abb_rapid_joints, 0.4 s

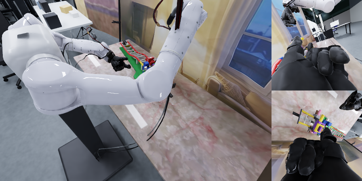R joints -13 -61 44 -64 -19 15 78, 564 -126 393, -42 68 -60, -75 11 65, 0, tips -2 -146 171, -6 -157 173, -18 -134 104, -4 -136 98, 14 -135 95. L joints 67 -37 -42 -97 -104 36 -13, 414 52 257, 59 -63 51, -14 -70 -70, 27, tips 10 135 195, 10 172 183, 1 131 108, 14 131 99, 30 132 94. Camera 39 -550 773, 39 54 -75, 81 -59 0
T_ROB_R: MoveAbsJ [-12.5,-61.3,44.1,-63.6,-18.5,15.0,77.7], vmax, fine, tool0;
T_ROB_R: g_MoveTo 0.0;
T_ROB_R: Set_thumb [-2.3,-145.7,170.8];
T_ROB_R: Set_index [-5.9,-157.0,173.4];
T_ROB_R: Set_middle [-17.8,-134.1,104.2];
T_ROB_R: Set_ring [-4.1,-136.1,98.0];
T_ROB_R: Set_little [13.5,-134.6,95.1];
T_ROB_L: MoveAbsJ [67.3,-36.6,-42.1,-97.3,-103.6,36.2,-13.2], vmax, fine, tool0;
T_ROB_L: g_MoveTo 26.6;
T_ROB_L: Set_thumb [9.6,134.8,194.6];
T_ROB_L: Set_index [10.4,172.1,182.5];
T_ROB_L: Set_middle [0.9,130.6,108.2];
T_ROB_L: Set_ring [14.0,130.7,98.6];
T_ROB_L: Set_little [30.2,131.7,94.0];

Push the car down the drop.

T_ROB_R: MoveAbsJ [-22.3,-54.2,50.4,-69.1,-9.2,22.2,69.0], vmax, fine, tool0;
T_ROB_R: Set_thumb [-2.7,-145.7,170.9];
T_ROB_R: Set_little [13.6,-134.6,95.3];
T_ROB_L: g_MoveTo 29.1;
T_ROB_L: Set_thumb [9.7,134.7,194.6];
